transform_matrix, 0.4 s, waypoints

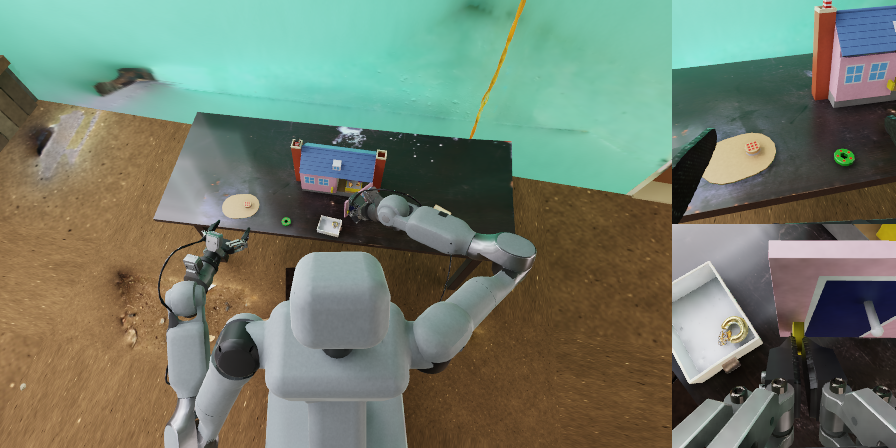R 544 -54 61, 42 38 -83, 67 -74 0, 7. L 416 329 221, 92 -27 -29, -27 -96 2, 100. Camera -142 7 1274, 47 -1 -88, 0 -100 1
right matrix: 0.613 0.669 0.420 0.544 0.552 -0.743 0.377 -0.054 0.565 0.001 -0.825 0.061; gripper: 0.007
left matrix: 0.285 -0.274 0.918 0.416 -0.057 -0.961 -0.269 0.329 0.957 0.025 -0.290 0.221; gripper: 0.100

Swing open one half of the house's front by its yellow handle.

right matrix: 0.443 0.856 0.265 0.524 0.736 -0.516 0.437 -0.088 0.511 0.001 -0.859 0.063; gripper: 0.000
